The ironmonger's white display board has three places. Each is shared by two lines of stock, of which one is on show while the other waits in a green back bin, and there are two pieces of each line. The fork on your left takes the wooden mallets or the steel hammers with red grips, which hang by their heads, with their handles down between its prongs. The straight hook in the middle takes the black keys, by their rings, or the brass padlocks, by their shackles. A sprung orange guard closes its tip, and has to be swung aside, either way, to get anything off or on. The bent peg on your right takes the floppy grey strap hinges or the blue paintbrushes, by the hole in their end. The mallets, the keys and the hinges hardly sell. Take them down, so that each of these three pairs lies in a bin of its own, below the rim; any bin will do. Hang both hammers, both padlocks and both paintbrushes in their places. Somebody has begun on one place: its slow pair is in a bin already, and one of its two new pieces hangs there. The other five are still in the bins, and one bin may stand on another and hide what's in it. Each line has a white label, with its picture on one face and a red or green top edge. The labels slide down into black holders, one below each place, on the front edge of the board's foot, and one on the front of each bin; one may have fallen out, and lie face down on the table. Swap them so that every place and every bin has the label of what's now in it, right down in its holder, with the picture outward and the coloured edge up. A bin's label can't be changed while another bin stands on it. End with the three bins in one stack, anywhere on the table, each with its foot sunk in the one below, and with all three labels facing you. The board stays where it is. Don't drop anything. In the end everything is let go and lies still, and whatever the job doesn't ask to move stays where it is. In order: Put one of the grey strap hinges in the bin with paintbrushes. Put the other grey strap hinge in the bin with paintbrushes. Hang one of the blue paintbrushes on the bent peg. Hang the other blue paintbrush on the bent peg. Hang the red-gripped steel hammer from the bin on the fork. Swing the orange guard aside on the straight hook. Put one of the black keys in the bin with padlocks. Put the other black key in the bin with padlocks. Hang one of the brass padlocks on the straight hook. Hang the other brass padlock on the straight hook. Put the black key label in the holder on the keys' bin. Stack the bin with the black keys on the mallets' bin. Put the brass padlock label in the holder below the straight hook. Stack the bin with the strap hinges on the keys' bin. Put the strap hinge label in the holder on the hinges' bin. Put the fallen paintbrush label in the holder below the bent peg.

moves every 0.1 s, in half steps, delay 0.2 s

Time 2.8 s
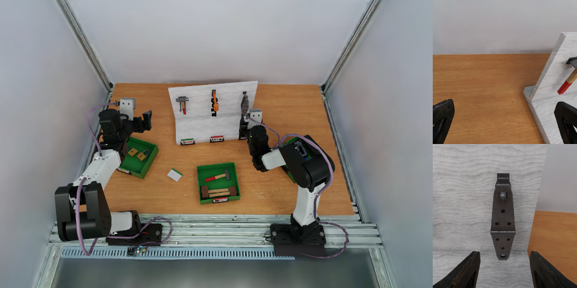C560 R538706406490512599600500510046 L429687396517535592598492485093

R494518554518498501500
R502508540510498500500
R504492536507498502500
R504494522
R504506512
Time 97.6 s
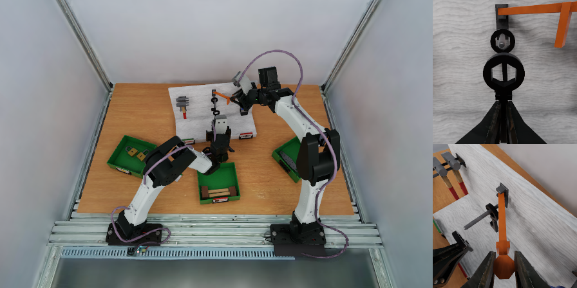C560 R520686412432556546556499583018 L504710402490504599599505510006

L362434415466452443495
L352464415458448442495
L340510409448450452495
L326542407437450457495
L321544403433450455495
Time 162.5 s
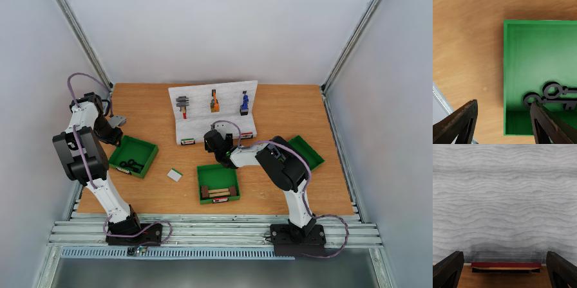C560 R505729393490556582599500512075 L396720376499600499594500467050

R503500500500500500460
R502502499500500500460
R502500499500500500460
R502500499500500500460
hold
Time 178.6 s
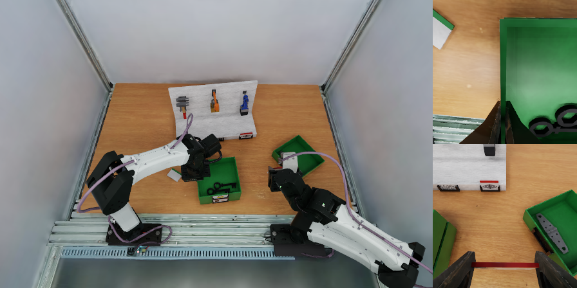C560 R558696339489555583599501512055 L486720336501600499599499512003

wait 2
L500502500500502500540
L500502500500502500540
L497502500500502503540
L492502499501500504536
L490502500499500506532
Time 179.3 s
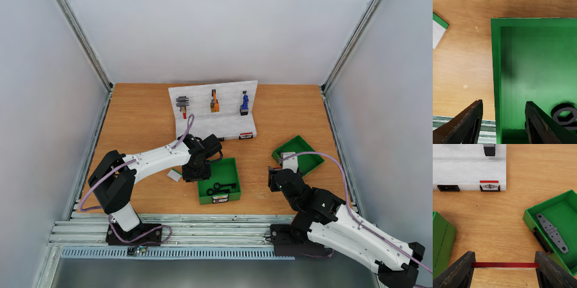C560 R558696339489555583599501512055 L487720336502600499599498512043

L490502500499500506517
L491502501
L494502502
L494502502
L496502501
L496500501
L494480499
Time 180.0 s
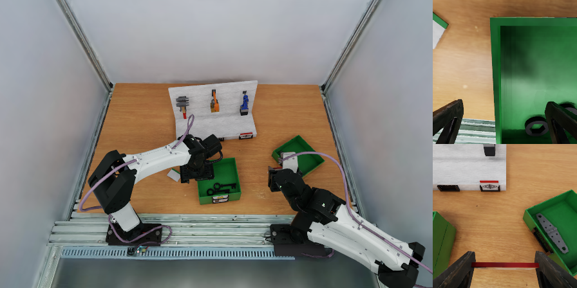C560 R558696339489555583599501512055 L487721335502600499599498512076

L493458500501500504500
L496436501
L504420505
L524408485524500500500
L539398462541500502500
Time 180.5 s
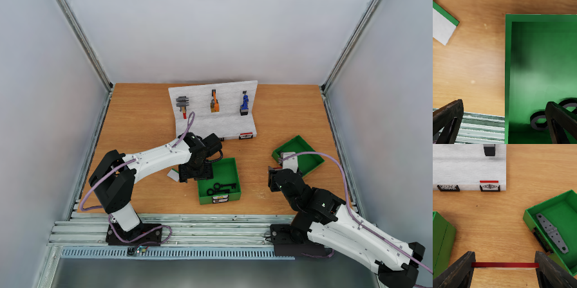C560 R558696339489555583599501512055 L485717335498600497599502512076

L560396436562500504500
L568392433574494500500
L565412443583486499500
L562430452588480498500
L554468466583478499500
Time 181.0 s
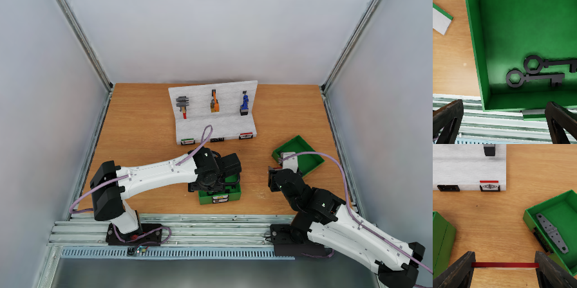C560 R558696339489555583599501512055 L496703322496597523600504502076

L550500476576480499500
L531518495559480496500
L520518507546484491500
L513510515531486488500
L509510513523490488500
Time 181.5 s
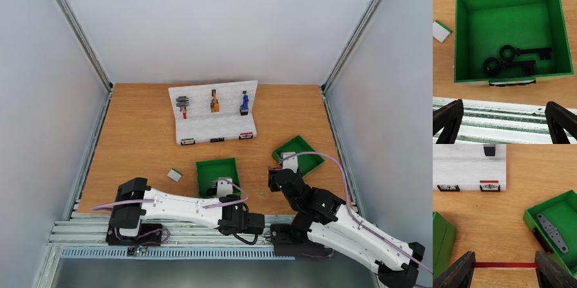C560 R558696339489555583599501512055 L507704311491580559600507506076

L507508510516494491500
L506506508512496493500
L505500506510498493500
L505498506508498494500
L503498508506498495500
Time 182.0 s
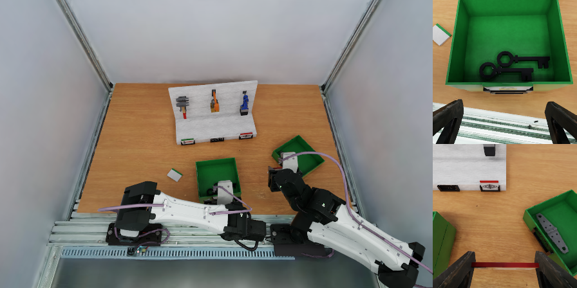C560 R558696339489555583599501512055 L508706312490575566599503511076

L504498505506500495500
L504498505506500498500
L501498504
hold
hold
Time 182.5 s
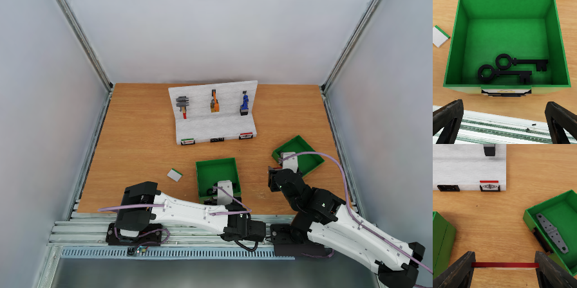C560 R558696339489555583599501512055 L508706313491573568599501512076

hold
hold
L504512509499500498500
L510522520499502496500
L507532527
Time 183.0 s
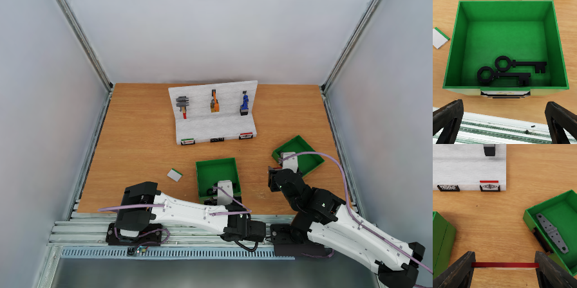C560 R558696339489555583599501512055 L508706313491572569599501512076

L505534534
L501526536499500498500
L499520533500500500500
L498510524
L496504515500500503500
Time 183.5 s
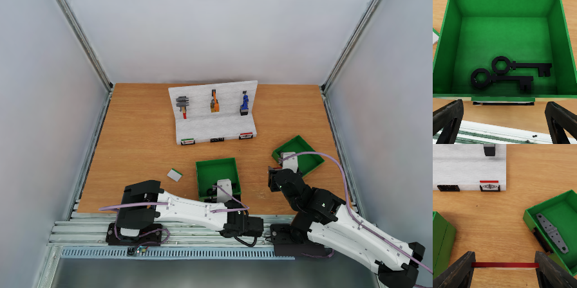C560 R558696339489555583599501512055 L508712317492572568599500512076

L497498510
L497496510
L497496510
L497496510
L497496510
L499496508
L501496504
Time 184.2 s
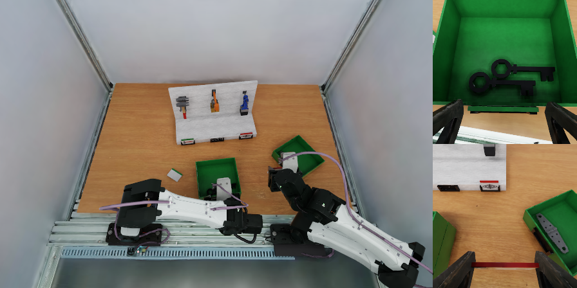C560 R558696339489555583599501512055 L508713318491572569599500513076

hold
hold
hold
hold
hold
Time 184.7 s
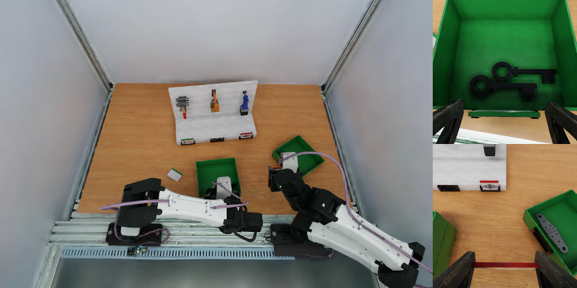C560 R558696339489555583599501512055 L507713319491572569599501512076

hold
L500498500499500498460
L500498500499500498460
L502498499499500498460
L500498497499500498460
L502498499499500498460
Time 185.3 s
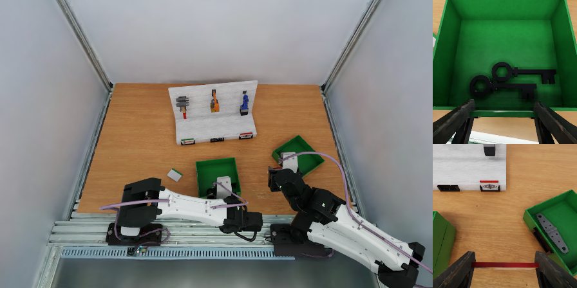C560 R558696339489555583599501512055 L507713319491572569599501512055

L502498499499500498460
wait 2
L494482499500500500490
L490464500501500504490
L493450500500498503490
L494440499
L494456499500500500490
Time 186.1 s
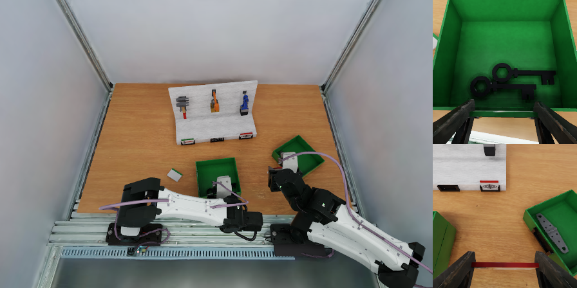C560 R558696339489555583599501512055 L507712319490572569599502512055

L496474498500500497490
L492490499
L493496498
L493498498
L494498499
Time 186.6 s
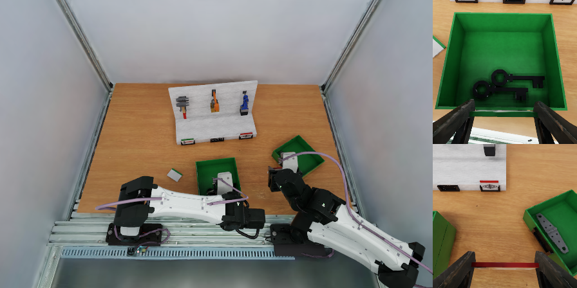C560 R558696339489555583599501512055 L508705320492572568599499513055

L494498499
L493498498
L494498499
L494498499
L494500499
L496500498
L497502500
L497504500
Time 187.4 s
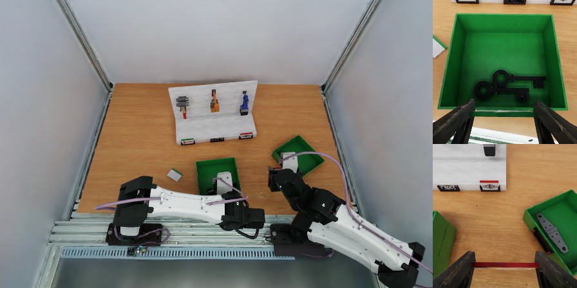C560 R558696339489555583599501512055 L508705320492572568599500513055

L497504500
L497504500
L499504498
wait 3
L471484511485498486490
L442464522470498470490
R469500478493502500490 L413456534455496451490
R440498455487502502490 L412450542446496436490
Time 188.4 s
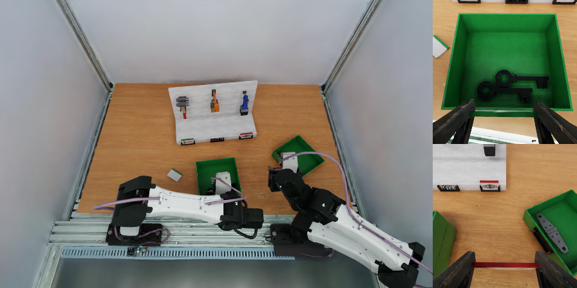C560 R558696339489555583599501512055 L505705320491574567599500513055

R401498436484504502490 L426478534444500437490
R394484439489518505490 L444508526444508444490
R395484450499528508490 L473528514453514455490
R390486461507530512490 L493532507459520461490
R396490472513526515490 L512522503471522467490
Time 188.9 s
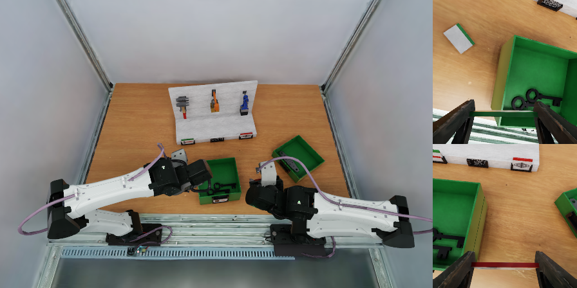C560 R539700328485566574598498522055 L480697330512589544591473530055

R398488478517520517490 L520514503479520468490
R413486486520514517490 L530504503488518474490
R423486489520508517490 L534498502495516479490
R439482495520504517490 L536492506498514484490
R446478497519502516490 L533494508501510487490
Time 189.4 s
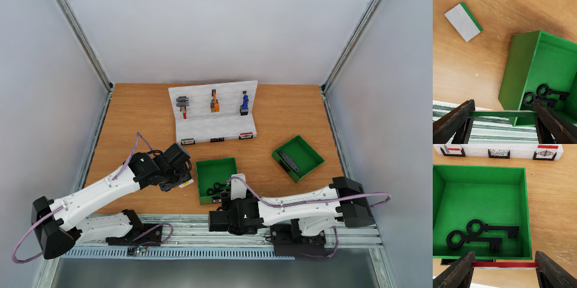C560 R518705320491565576599498513055 L474702330525593528588466533055

R454476501518502514490 L530494510502508489490
R460476502517502510490 L528494512502506489490
R474472504516502508490 L524494512501506492490
R484468505513502508490 L517496510501504494490
R490466507512500506490 L512498506
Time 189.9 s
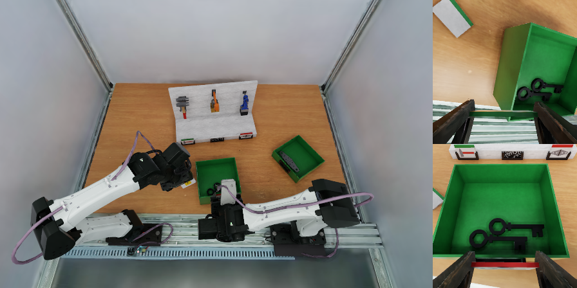C560 R510708318489561578599502513055 L477702330530592527588463530055

R492466506512500506490 L507496502
R492466506512500506490 L504494502
R495466506512500503490 L501496502
R496470505510500503490 L500496500
R500476507508502501490 L500496500
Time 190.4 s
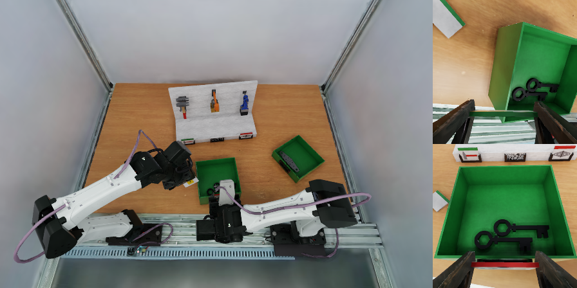C560 R508707318488559579599504513055 L478702331532591526588461528055

R505488504 L500496500
R507494502
R504500499
hold
hold
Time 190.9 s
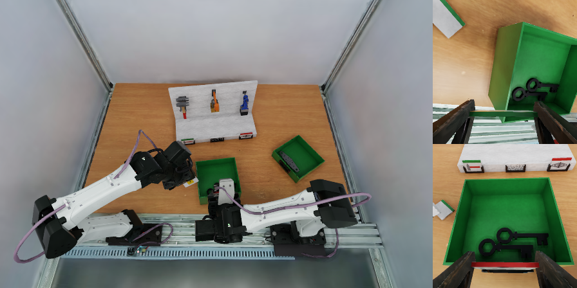C560 R508704319488555582599504512055 L478702331532591526588461528055

hold
hold
hold
hold
hold
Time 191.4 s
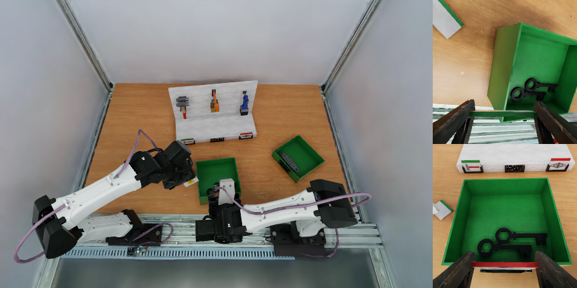C560 R508704319488555582599503512055 L479701331532591526588461528055

R500508500499500498490
R500514500500500493490
R500520500500500490490
R500528500501500487490
R500534500501500487490
R500538500501500487490
R500530500500500490490
R500530500499498496490
R501532502
R501534502498498501490
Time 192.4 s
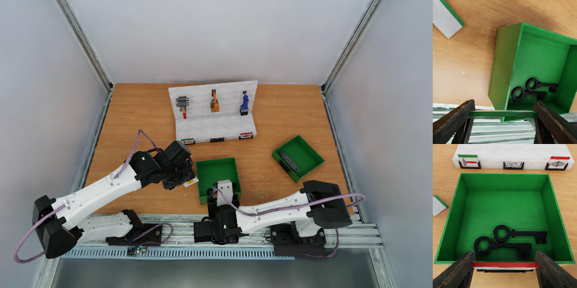C560 R508707319490556583599499512055 L478702331532591526588461528055

R508540504
R511542505
R512542503499500491490
R514540502497500490490
R514540502496500488490
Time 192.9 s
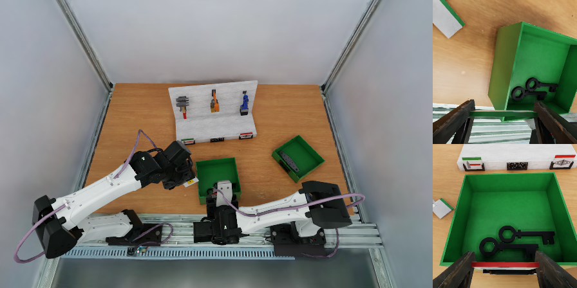C560 R506708320488554583599504512055 L478702331532591526588461528055

R514540502496500488490
R514540502496500488490
R514540502496500488490
R514540499496498488490
R513538498493498488490
R514540495492498486490
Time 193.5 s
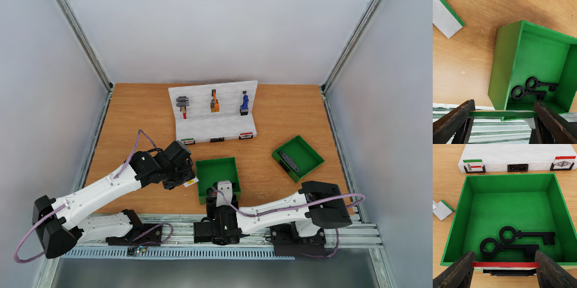C560 R506708320487552584599505512055 L478702331532591526588461528055

R514540495492498486490
R514540495489498485490
R514538495489498485490
R514540495489498485490
R514540495489498485490
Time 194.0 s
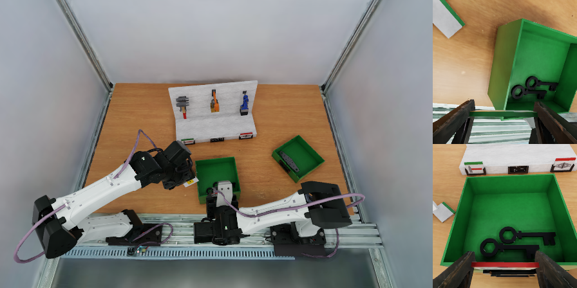C560 R506708320487551585599506512055 L478702331532591526588461528055

R500500500500500500490
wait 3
R503490500
R506478498
R510474497499500498490
R517470500498500497490
R513470501
R507470500
R502474499
R499478498
R496478498496500505490
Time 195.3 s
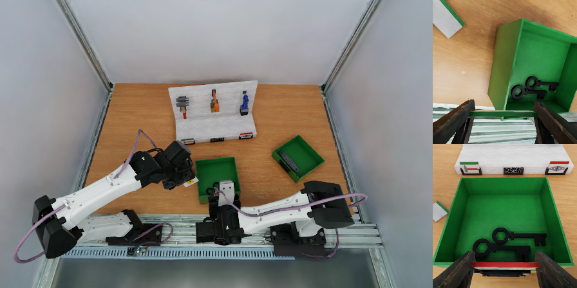C560 R508707320489552585599502512055 L478702331532591526588461528055

R496478498496500505490
R496478498496500505490
R497484500
R500494500
hold
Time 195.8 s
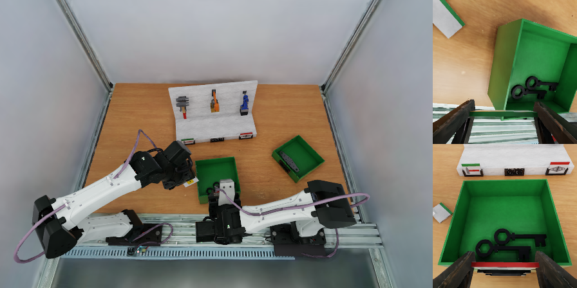C560 R508704320488552584599504512055 L478702331532591526588461528055

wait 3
R497506500500500497490
R496512498501500494490
R496516498501500492490
R494522499503500490490
R497522502503500490490
R499520506502502493490
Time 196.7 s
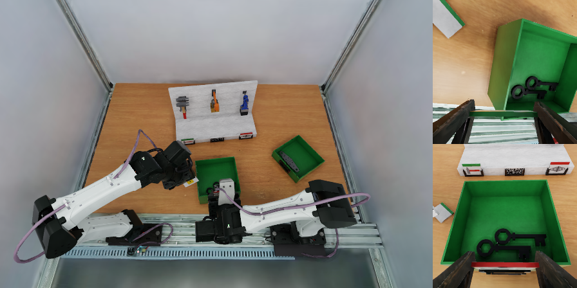C560 R508704320488553584599503512055 L478702331532591526588461528055

R499514506
R498512504
R497510502
R497510502
R497510502
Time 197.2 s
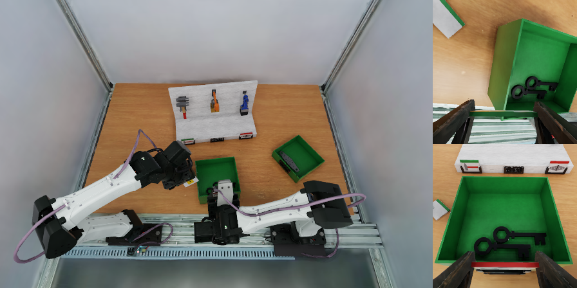C560 R508706320490553584599500512055 L478701331532591526588461528055

R497508502
R498504501
R500500503
hold
hold
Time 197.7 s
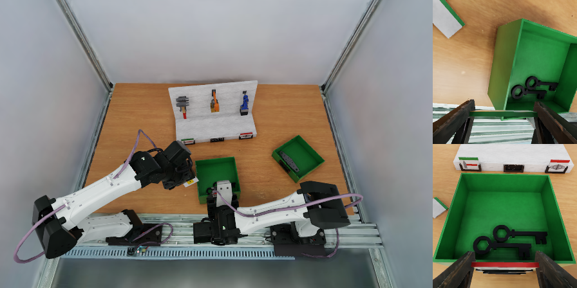C560 R507707320490553584599499512055 L478701331532591526588461528055

hold
hold
R504498502
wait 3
R501508502
R501514502500500497490
R501516502
R504522502
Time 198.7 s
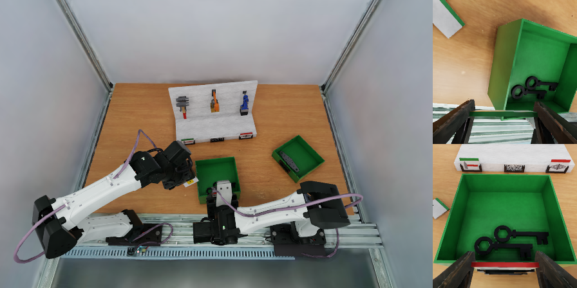C560 R507707320490553584599500512055 L478701331532591526588461528055

R504526502
R506530501500498497490
R506536501
R507542500498498494490
R508542497494498492490
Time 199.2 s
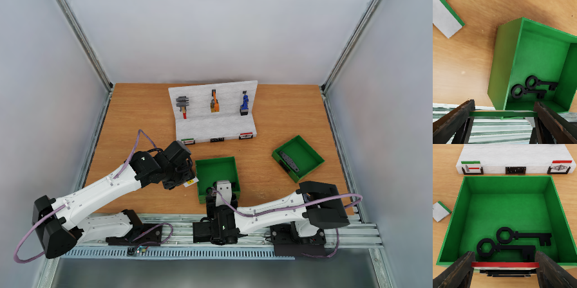C560 R506708321489551585599502512055 L478701331532591526588461528055

R509542496493498490490
R511542495492498489490
R510540493491498487490
R510540493491498487490
R510540493489498488490
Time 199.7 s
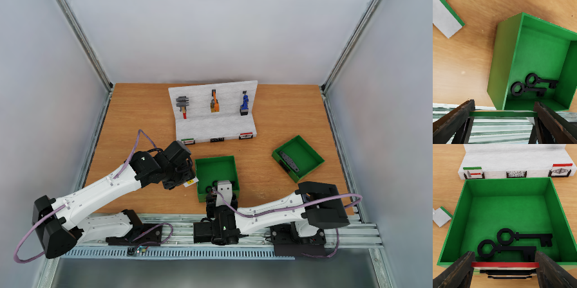C560 R506708321488548587599505511055 L478701331532591526588461528055

R510540493489498488490
R511540492488498487490
R511540492488498487490
R511540492488498487490
R511540492488498487490
R511540492488498487490
R511540492488498487490
R511540492488498487490
R500500500500500500490
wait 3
R502492493
R507480485499498498490
R508474487498498497490
R510470493
